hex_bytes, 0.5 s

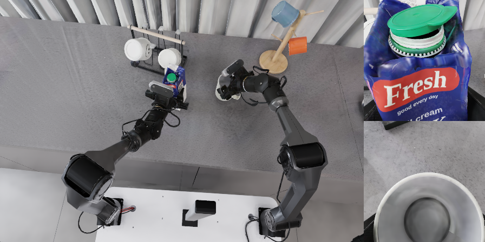R 195 794 516, -40 78 48, 75 -2 66, 79. L -18 756 473, 35 28 90, 94 -3 -35, 65. Camera 893, 2 91 41, 100 -2 0

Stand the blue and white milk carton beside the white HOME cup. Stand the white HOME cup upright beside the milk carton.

8127628C188980974C6BF8289579AA79F7E582486A
